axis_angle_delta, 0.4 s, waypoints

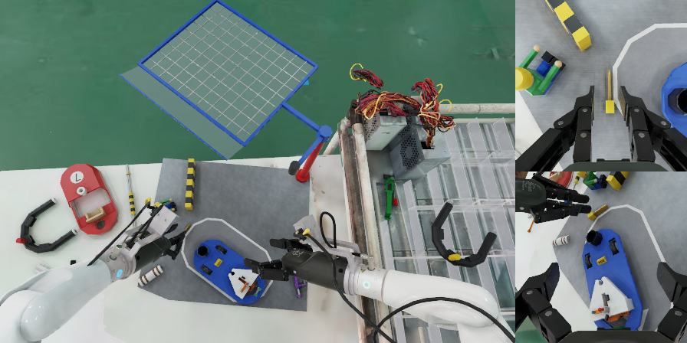R 526 -2 141, 24 77 -58, 53 -61 -59, 98. L 583 210 49, 42 -28 -87, -56 -83 0, 27. Camera 447 23 918, 34 -3 -94, 3 -100 4

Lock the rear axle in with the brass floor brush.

right position: 0.0 0.0 0.0; gripper: 9.9
left position: 1.5 -1.6 -3.5; rotation: -0.30 0.79 0.53 2.3; gripper: 1.6
